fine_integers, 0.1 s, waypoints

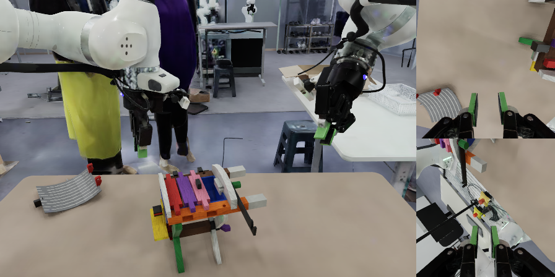R 490 -246 288, -60 43 -67, 31 -65 -69, 21. L 586 166 208, -2 8 -100, -91 -42 -1, 32. Camera -90 -28 567, 90 3 -44, 3 -100 -2
49040,-24558,28841,-22955,-7048,6393,2085,58644,16631,20820,-26006,16526,994,3210

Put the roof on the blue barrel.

49022,-24503,28817,-22986,-7041,6354,2043,60714,19433,20183,-25885,16941,745,3150
